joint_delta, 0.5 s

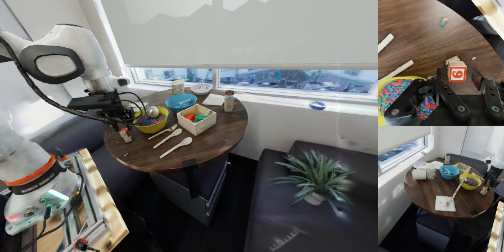R joints 2 -38 -18 -168 -14 132 -47, 296 -70 67, -2 0 -100, -69 73 1, 56. Camera 215 -587 373, 52 60 -60, 70 -71 -10

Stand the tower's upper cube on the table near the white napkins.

R500509494482497536498501
